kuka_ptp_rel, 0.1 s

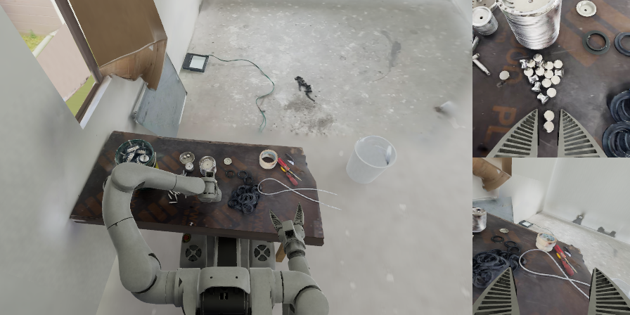R joints -153 17 3 -166 -29 -18 28, 368 -255 177, 93 2 -36, 13 -94 30, 119. L joints -25 29 136 -117 -159 -6 50, 501 79 20, 34 0 -94, 0 -100 0, 31. Camera -146 -13 1354, 55 -2 -83, -1 -100 2

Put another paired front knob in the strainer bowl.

L: PTP_REL {A1 0.00, A2 -0.04, A3 0.01, A4 0.17, A5 -0.25, A6 0.17, A7 -0.05}
L: GRIP(25.9)
